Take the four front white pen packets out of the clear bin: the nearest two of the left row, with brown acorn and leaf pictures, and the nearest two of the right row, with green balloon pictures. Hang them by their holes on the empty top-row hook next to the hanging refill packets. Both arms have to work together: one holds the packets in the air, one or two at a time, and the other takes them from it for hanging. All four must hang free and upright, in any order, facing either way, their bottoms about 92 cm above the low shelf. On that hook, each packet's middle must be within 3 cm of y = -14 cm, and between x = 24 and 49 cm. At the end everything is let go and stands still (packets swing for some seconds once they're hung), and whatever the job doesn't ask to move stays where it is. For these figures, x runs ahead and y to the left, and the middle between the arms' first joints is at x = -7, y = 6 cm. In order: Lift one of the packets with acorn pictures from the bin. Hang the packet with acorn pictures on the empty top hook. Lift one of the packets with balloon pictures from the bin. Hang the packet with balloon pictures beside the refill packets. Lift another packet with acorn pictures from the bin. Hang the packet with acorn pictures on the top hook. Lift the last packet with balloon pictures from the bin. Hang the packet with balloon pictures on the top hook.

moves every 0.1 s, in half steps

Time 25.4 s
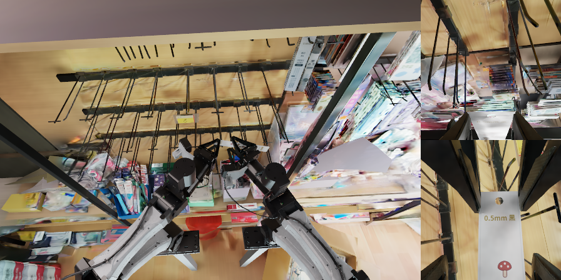C555 R513658355441494581513401502068 L503654353552508585514401500033

R502482502
R502488500
R500494500
hold
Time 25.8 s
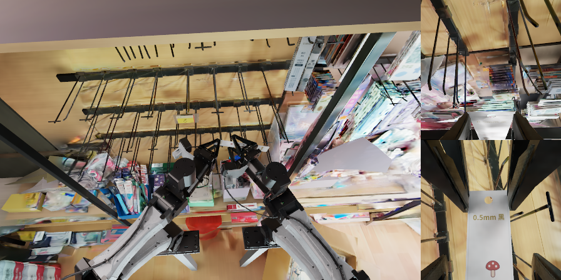C555 R513656355442493581513401500068 L503654353552508585514401500033

hold
hold
hold
hold
R500502500500500500482
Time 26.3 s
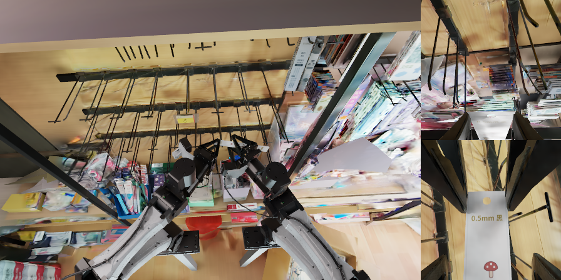C555 R513656355442492581513401500064 L503654353552508585514401500033

R500502500500500500482
R500502500500500500491
hold
hold
hold
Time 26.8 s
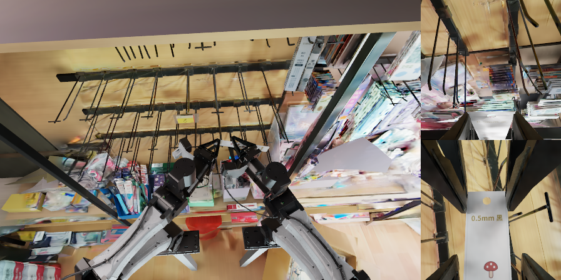C555 R513656355442492581513401500051 L503654353552508585514401500033

R500502500500500500477
R500502500500500500477
R500502500500500500489
hold
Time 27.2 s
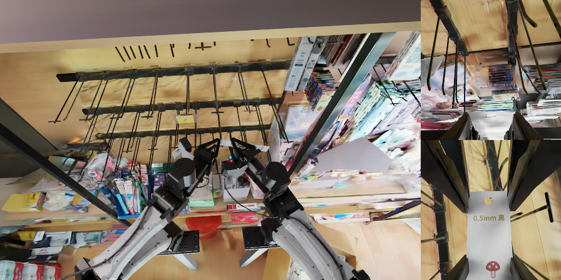C555 R513656355442493581513401500033 L503653353552507585514401500033

hold
hold
R500502500500500500506 L500502500500500502522
L500502500500500502522
L500502500500500502512
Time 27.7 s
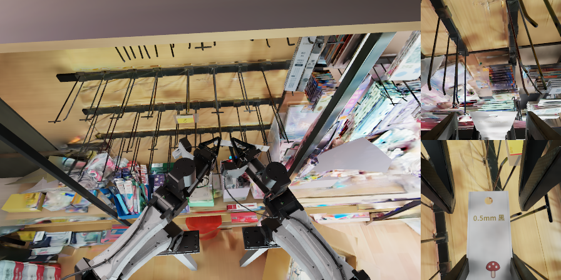C555 R513656355442492581513401500033 L503654353552508585514401500054

hold
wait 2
R510500497 L486498477
R518498495 L471496452
R527484488493502512500 L485520463505496510488
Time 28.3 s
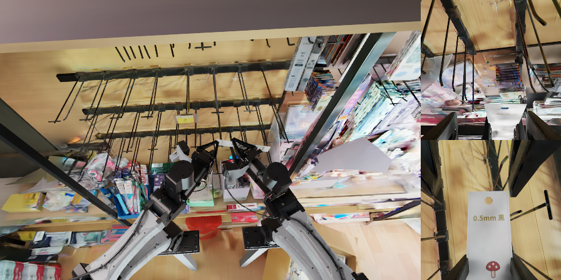C555 R515656355443493582513401500033 L500654349552510585516401501051

R531468484490504523500 L503544486509490521488
R523462482490500527500 L513572509504488528494
R527446482492502533500 L513598519499482538500
R530442480489502537500 L511598519503482540500
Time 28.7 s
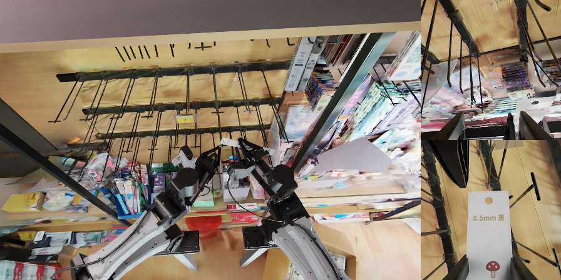C555 R519653353447492584524403505033 L503661349548511587527404497043

R527446482489502535500 L509590515501484536500
R527444484489502537500 L507596515501484540500
R529444486489502539500 L509596515503484540500
R525448488491502537500 L507592511501486538500
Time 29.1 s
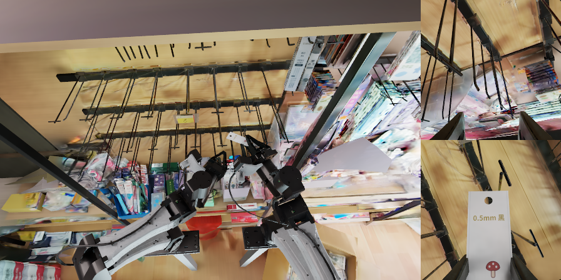C555 R524647352451488586540409509033 L507673352540518590544410498043

R525444490493502540500 L505598510499486542500
R527444494493504540500 L505594510499486542500
R526446496493504536500 L506586506499488538500
R526444498495504538500 L504594506497490540500
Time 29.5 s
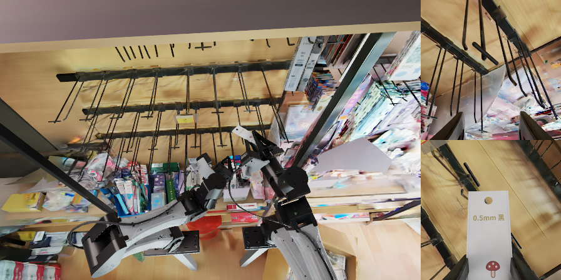C555 R527640351456482588555417511033 L510686354531526591561421502043

R528444504493506540500 L504596506499490540500
R528450506493506538500 L504588504497492538500
R531448508495508538500 L502596502495492542500
R533446508497508540500 L504592502497492540500
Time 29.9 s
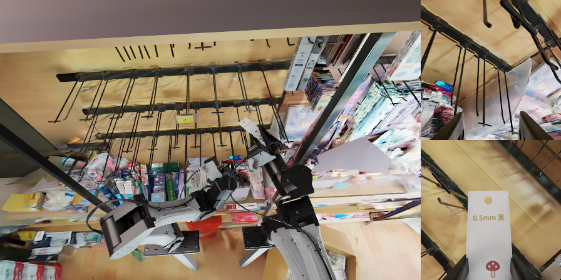C555 R531633352461477589568428511033 L513699357523533592575434505043

R531446508497508538500 L504586502497494538500
R531448508497506538500 L504582502497494536500
R533448508497506538500 L508578505498494532500
R533448508497506538500 L512580505498496532500
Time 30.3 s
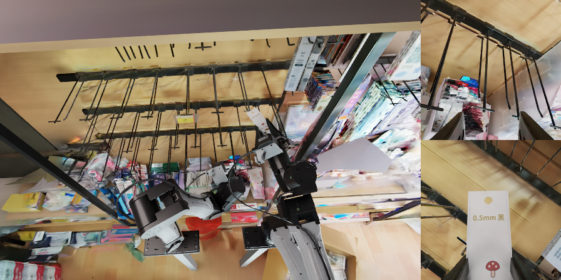C555 R535627354468472591580440509033 L515715358514540590586450509043

R526460506498504530500 L508552503500496522500
R526458504500504530500 L506552500503498520500
R528456504502504532500 L508558503503498518500
R532448506502506534500 L508580501500498524500
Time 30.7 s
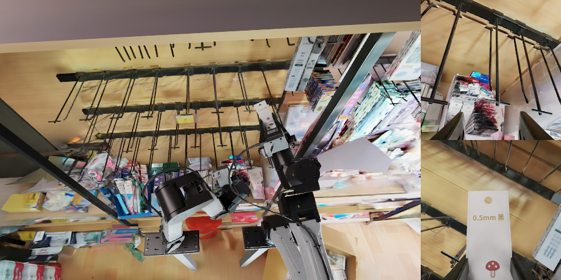C555 R537622355474468591587452508033 L517725359509543590591460510043

R526458504502504528500 L502562498501498520500
R528458506502504530500 L502560498501498518500
R530456506502504532500 L502564500503498516500
R534448506504504534500 L502582498503500520500
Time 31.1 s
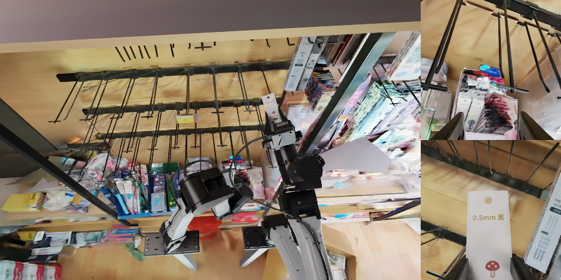C555 R540617356479465591592462507033 L519735360506544590594466510043

R528458504504504528500 L494564494501500518500
R528458502504504528500 L494562494501500518500
R530456504504502530500 L500564496503498516500
R534446504506504534500 L500582496501500520500
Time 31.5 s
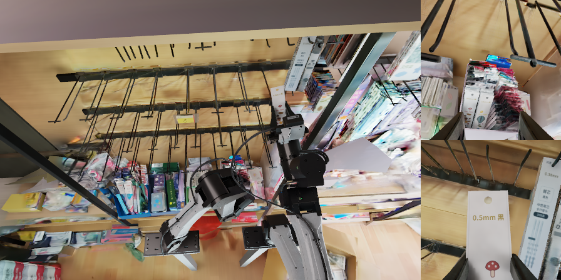C555 R544611357485460591597476505033 L520749361502545589596475510043

R526456504506502529500 L495562492501500518500
R528458502506502529500 L494560494501500518500
R532456504506502530500 L498564496503498516500
R534448504508502533500 L498582496503500520500
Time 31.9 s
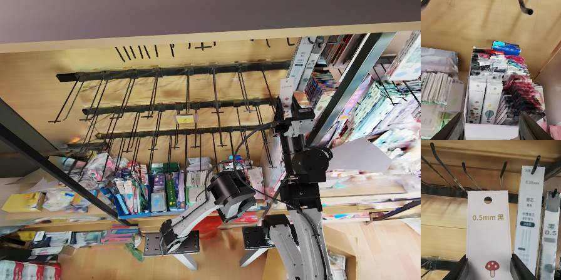C555 R547606358491457590599487504033 L521759362500546589598482510043

R526458502508500527500 L493562491501500518500
R520472499505500518500 L492560493501500518500
R514482497501500512500 L496564498501500518500
R510484497501502508500 L496584498501500520500
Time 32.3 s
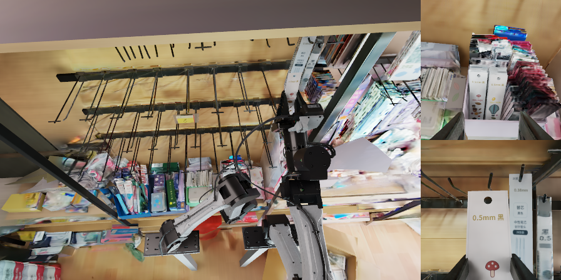C555 R549602358495454589600497505033 L523772363497546589599489509043

R508486497 L486564493501500520500
R508490499 L487558507499498518500
R506490498 L492558524499498516500
R504492498 L498570534497500516500
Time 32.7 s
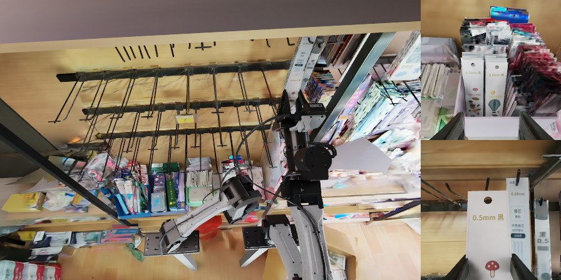C555 R550601358496453588600499504033 L526782366495546588600494508043

R504496500 L482556523495498516500
L482544533493500512500
L493532544494500506500
L494532552494500504500
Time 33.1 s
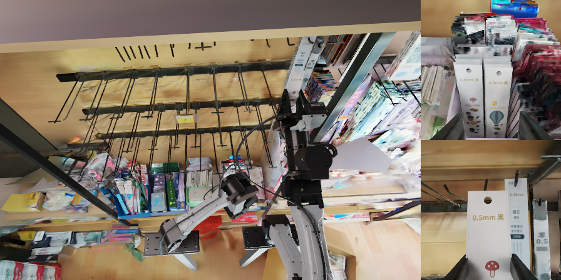C555 R550601358496454589600500504033 L526788373493547588599497510043

L493532542492502505500
L491530517491504507500
L491530509493504508500
L491528507494502506500
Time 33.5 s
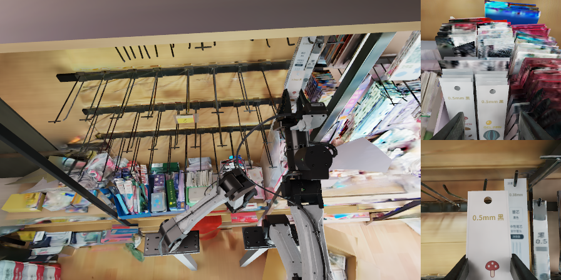C555 R550601358497454589600500504033 L527790381493548587599497510043

L489528509494502506500
L487524507496500506500
L488524505496500506500
L486526503496502506500
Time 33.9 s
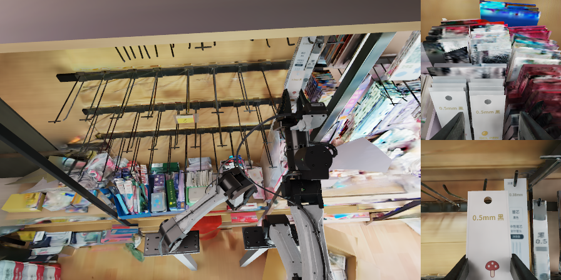C555 R550601358497454589600500504033 L528791384493549587600498509043

L486526503496500504500
L486526503496500504500
L488522497
L487520491496500504500
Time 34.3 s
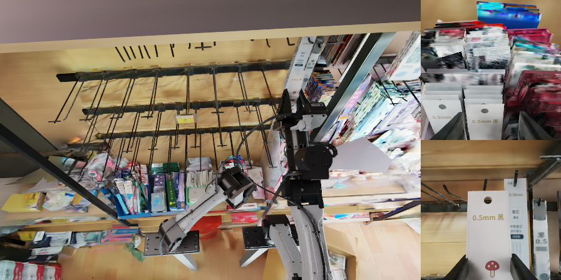C555 R550601358497454589600500504033 L529792387493549587600497509043

L485520487496500506500
L483520487496500506500
L483518487496500504500
L483518487
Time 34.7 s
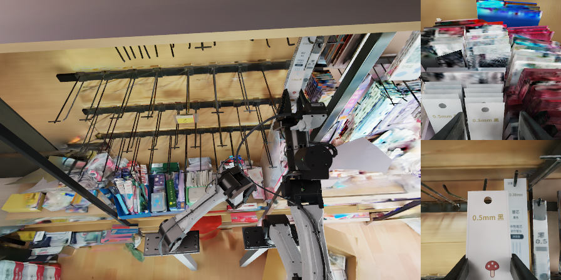C555 R550601358497454589600500504033 L528793386493549587600498509043

L485516489
L487512491
L488508493
L492504495
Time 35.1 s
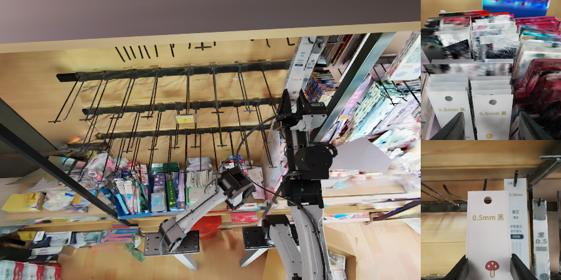C555 R550601358497454589600500504033 L527794385492551586600500509043

L496502498
hold
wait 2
R497482512
R496464524
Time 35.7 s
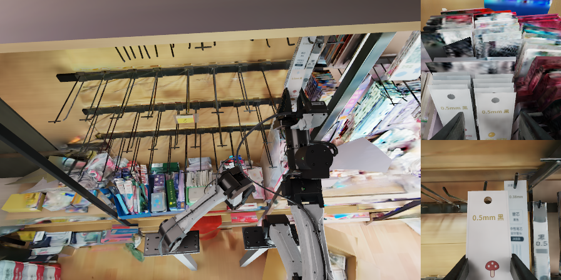C555 R550600358497454589600500504033 L527795385492551586600500509043

R493454536500498500500
R493456540
R491456539
R489452535500496498500
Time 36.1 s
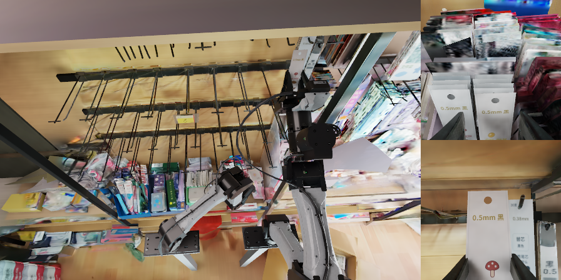C555 R550591366497454589600500504033 L527795385492551586600500509043

R491468519
R491486507
R492498499
R492496495
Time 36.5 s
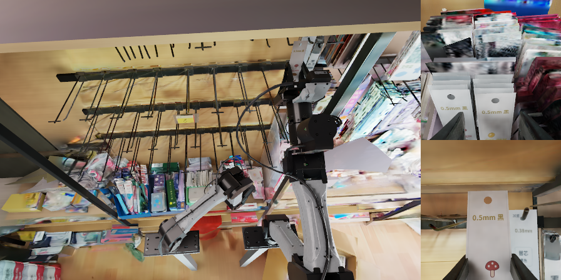C555 R550588368497454589600500504033 L527795385492551586600500509043

R492496495
R492498495
R494498496
R494500498
R494500500
R496500500
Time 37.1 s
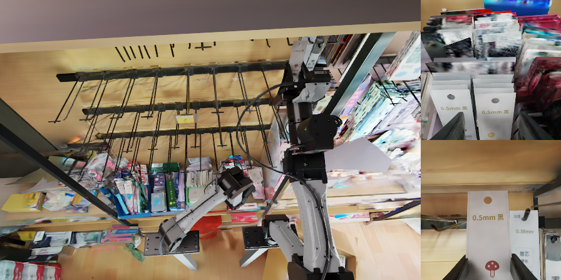C555 R549588368496454589600499504033 L527795385492551586600500509043

hold
hold
hold
hold
R498506506498500500500 L503502510498498500500
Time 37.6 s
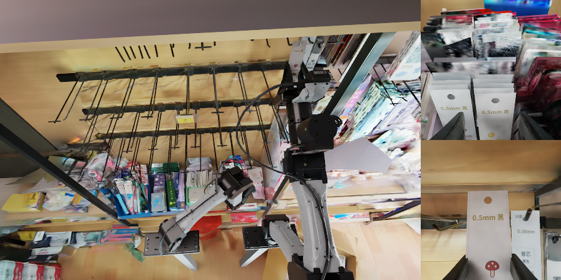C555 R549588368495454589600499505033 L526795385492551586600500509043

R495510514496498500500 L505502520494496500500
R497514518 L506504525
R496516522494498500500 L512498527
R496518524492498499500 L515498519
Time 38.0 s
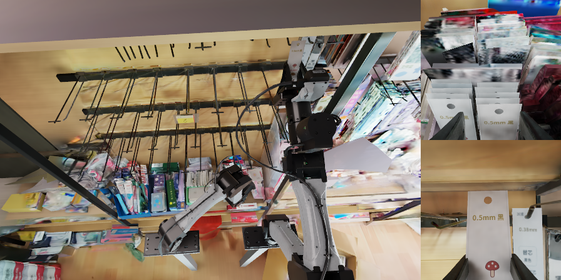C555 R549588369495455589600499505033 L526796388490553584599501511043

R496518522494500500500 L511502511
R499514518494500500500 L508502507
R499512516 L507498509
R499512516 L509496509
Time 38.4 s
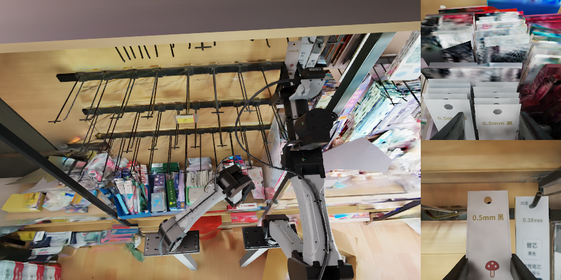C555 R549591373494458591600499506033 L526796388490553584599500511043

R499512514496500500500 L509496509
R499512516 L508496507
R499514518494500500500 L504498504
R499516520
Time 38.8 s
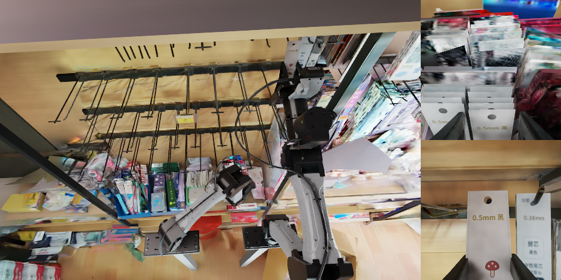C555 R548592374494459591600499506033 L527796389491553584599500511043

R499516520
R498518522494500500500
R499518520
R499514514
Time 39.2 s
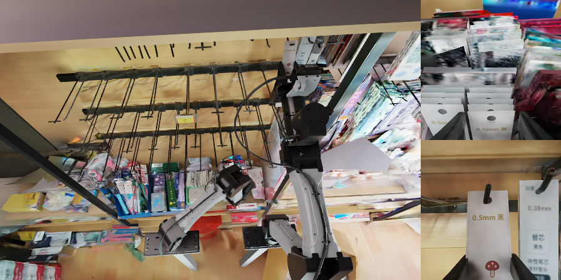C555 R548594377494462592600499506033 L527796389491553584599499511043

R500508506
R500506504
R500506504
R500506504
R500506504
R500506504
R500506504
R500506504
R500506504
R500506504
R500506504
R500506504
R500506502
hold
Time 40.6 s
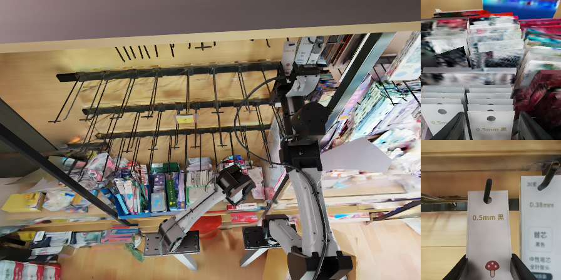C555 R548595378494462592600499506033 L527796389491553584599499511043

hold
hold
R500502500498500500514 L502500500500500500486
R500502500498500500512 L502500500500500500486
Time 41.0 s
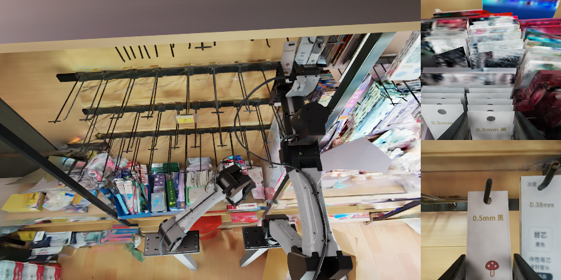C555 R548595378494462592600499506038 L527796389491553584599500511036

R500500500500500500507 L500500500500500500493
hold
L500500498500500500495
hold
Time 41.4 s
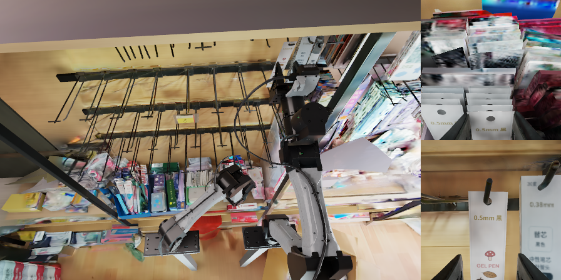C555 R548595378494462592600499506045 L527796389491553584599500511033

R502508470 L501488488504500500506
R502516442 L502476476508500501500
R502508442 L500474476508500503500
R499506434504500494523 L502462468512500503500
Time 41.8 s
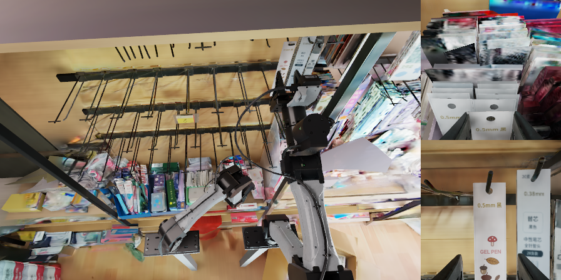C555 R548597370494463593600498506050 L525795387490551586599499512033

R494526437501500488523 L509450457514500503500
R487544453497498480511 L512438441518500503500
R482538465500498472500 L519428433522498502500
R483524479500498476500 L520434449520498499500
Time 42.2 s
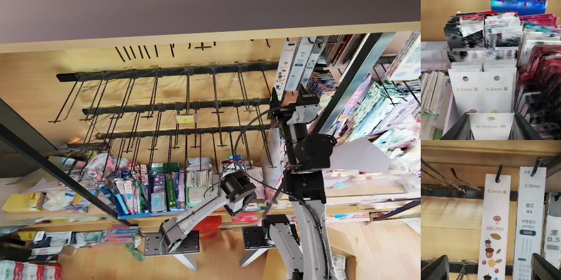C555 R547602362491463593599491506067 L525792379490546588600503510033

R481532491498498474500 L519424455520496495500
R479532488498496472500 L517410457521494493500
R481526489500496476500 L519412465519494493500
R481522487502496476500 L522400478517496491500
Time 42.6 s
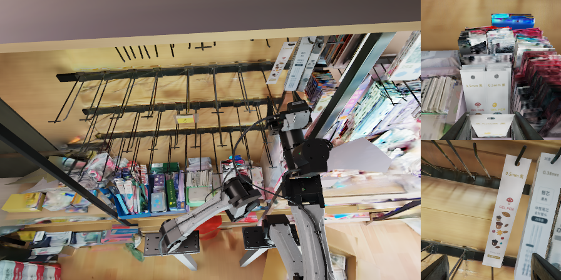C555 R544609361485467593597478507067 L526783370489539591599504510033

R481524489502496476500 L517394483511496493500
R483524487502496476500 L515388487509498493500
R481526487504496474500 L519382489509498489500
R481526487504496474500 L515382489509498489500
